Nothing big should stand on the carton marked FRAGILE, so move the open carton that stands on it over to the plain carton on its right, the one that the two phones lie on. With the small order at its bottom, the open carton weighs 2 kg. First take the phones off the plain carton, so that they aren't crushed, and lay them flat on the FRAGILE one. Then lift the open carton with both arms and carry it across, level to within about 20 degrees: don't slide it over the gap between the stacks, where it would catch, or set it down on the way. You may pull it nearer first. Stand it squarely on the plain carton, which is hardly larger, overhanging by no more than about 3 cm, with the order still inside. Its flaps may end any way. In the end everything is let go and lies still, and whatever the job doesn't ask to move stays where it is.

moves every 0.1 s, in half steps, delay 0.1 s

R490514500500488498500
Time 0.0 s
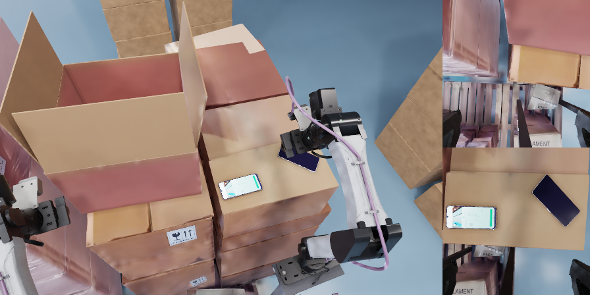C554 R560679385486588545595500531090 L392679328486588546594498533090

R477526503500476498500
R461546504499458496500
R445554506501444496500
R430562510503430496500
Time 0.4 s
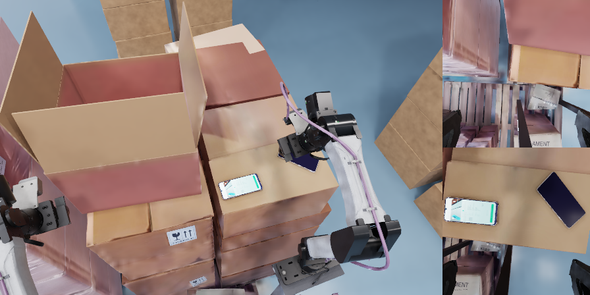C554 R558685384484590541591498540090 L392679328486588546594498533090

R423568513505424497500
R421572514505418497500
R419572514505416497500
R419570514506416499500
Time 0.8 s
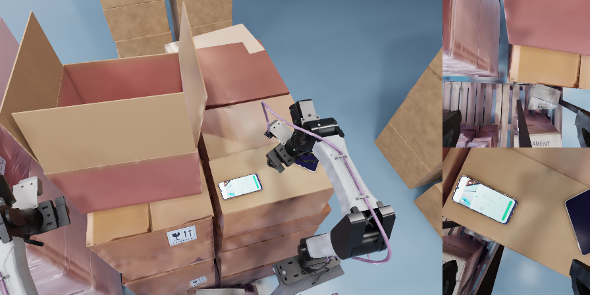C554 R548698385474592531572497570090 L392679328486588546594498533090

R419572512506416499500
R420572508504414499500
R420574506504414499500
R420576504502414500500
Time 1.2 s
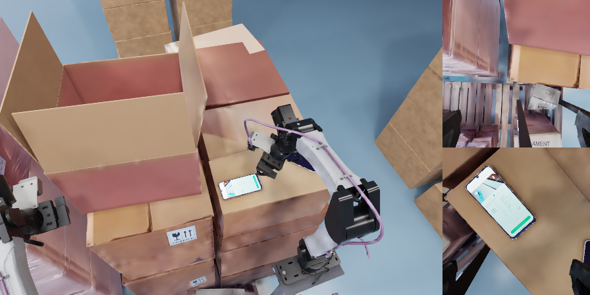C554 R537710387467593518538496592090 L392679328486588546594498533090

R423576503502416500500
R425590501500416500500
R425598501502418500500
R439598503502436502500
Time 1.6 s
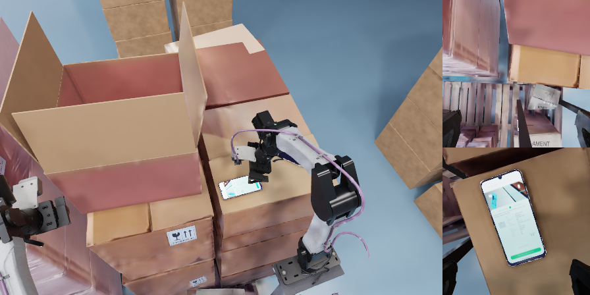C554 R527726388467594501499498600090 L392679328486588546594498533090

R455596503503452505500
R471578502505470507500
R484570496501482506500
R487542494499490506500
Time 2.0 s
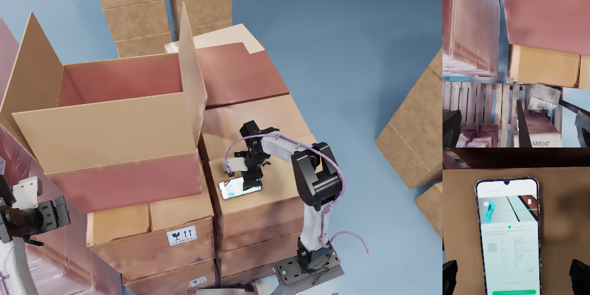C554 R521741389468595496477497597090 L392679328486588546594498533090

R487520494499492506500
R487506492497494506500
R490504484495494505500
R493506481491496503500
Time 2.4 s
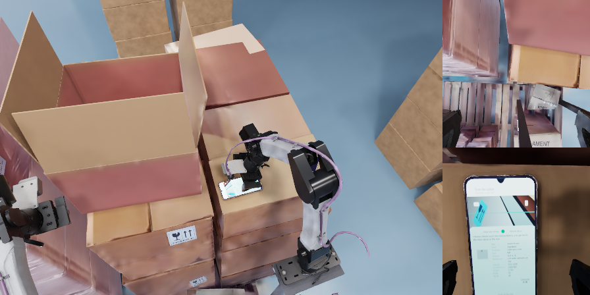C554 R521745391467594498475493596090 L392679328486588546594498533090

R493506479491496503500
R493504479491496503500
R493504479491496503500
R495504479490496502500
R495504479490496502500
R495504479490496502500
R495504479490496502500
R495504479490496502500
R495504481491496503500
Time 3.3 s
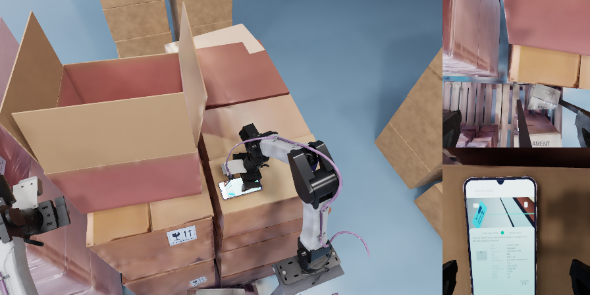C554 R520745390466594497474493596090 L392679328486588546594498533090

R496504485494498501500
R497502491
R499502494
R501502494
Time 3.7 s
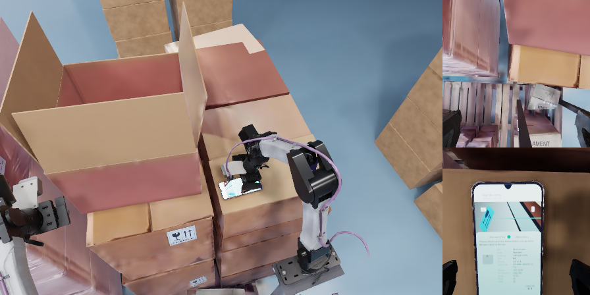C554 R520745389465594495473496596090 L392679328486588546594498533090

R501502494
R501502494
R501502494
R501502494
R501502496
R501502496
R501502496
hold
R506520499
R512534498
R512534500
R507534505
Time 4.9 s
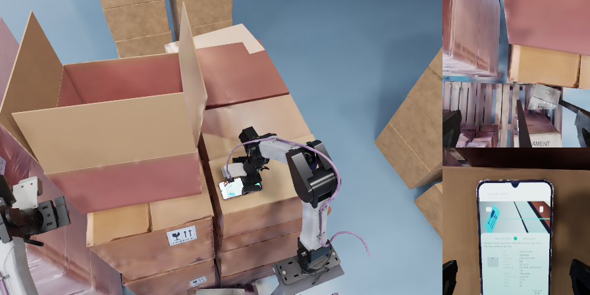C554 R520748387466594492472498596090 L392679328486588546594498533090

R502526514
R502524514506500503500
R502518512
R502516512
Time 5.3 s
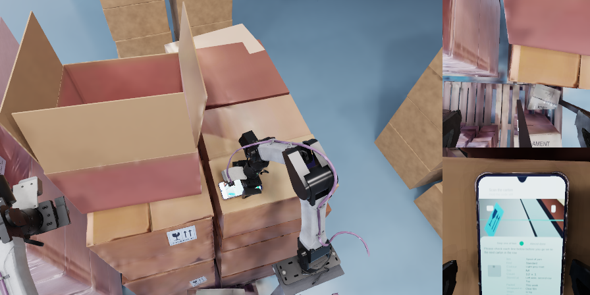C554 R521752386466594492471498596090 L392679328486588546594498533090

R502516512
R504520511
R505522509
R504518511
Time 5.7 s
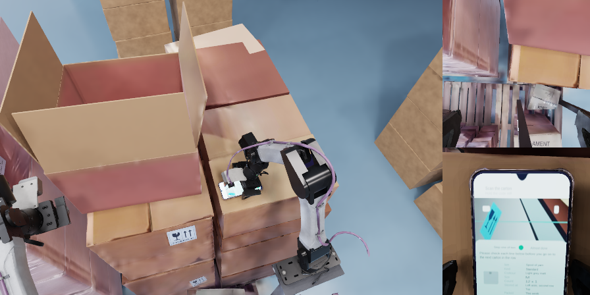C554 R520755387466594492471498596090 L392679328486588546594498533090

R504512511
R505512509
R505512509
R505512509
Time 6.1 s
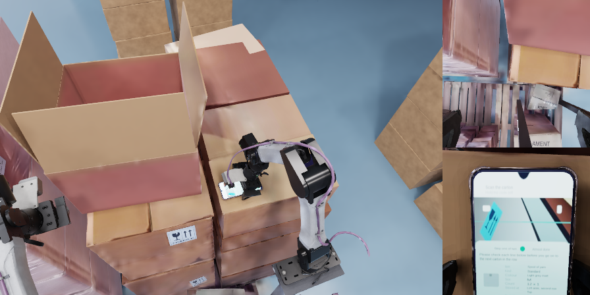C554 R520755387465593492471498596090 L392679328486588546594498533090

R505512509
R505510509
R505512509
R505512509
R505512509502502498460
R505512509502502498460
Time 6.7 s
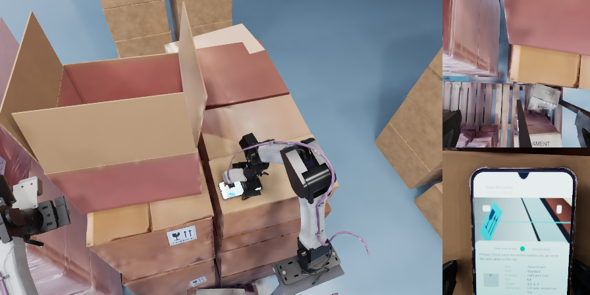C554 R520755387465593493471497596082 L392679328486588546594498533090

R508510501498502498460
R508510501498502498460
R508510501498502498460
R508510501
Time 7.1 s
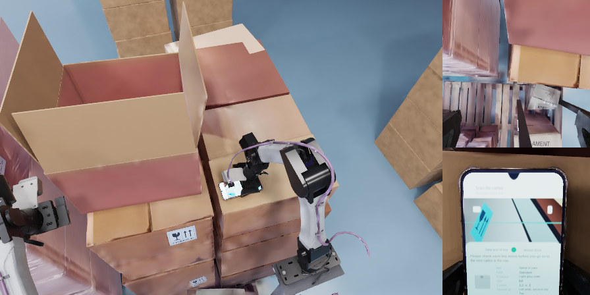C554 R520755388464593493471496596075 L392679328486588546594498533090

R509486497
R509460495
R506426475
R501394454500504498490
R484388419506506499490
R466404390510508501490
R437438379506510499490
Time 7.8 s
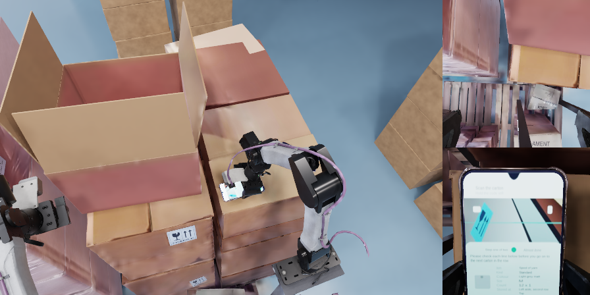C554 R520745379465593493471496596075 L392679328486588546594498533090

R415462394504516499490
R386472440506520499490
R366472478510524503490
R349470506513526506490
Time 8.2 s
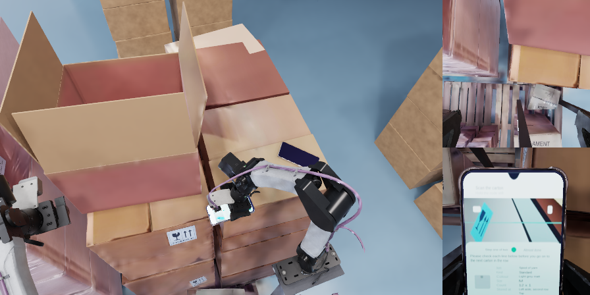C554 R507742358470595490469500595075 L392679328486588546594498533090

R335470520515526510490
R329470519516524513490
R330470517514522512490
R347484523514520512490
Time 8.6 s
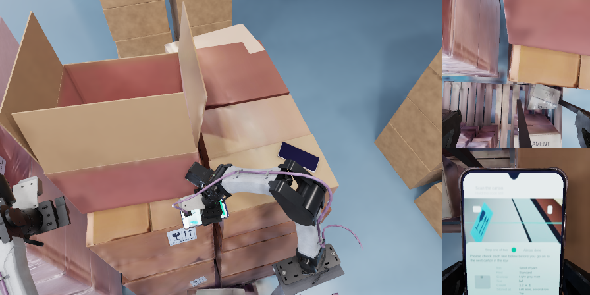C554 R483744356471595494474498597075 L392679328486588546594498533090

R368498529512516512490
R404508534510514512490
R424510537510512512490
R445490532512510514490
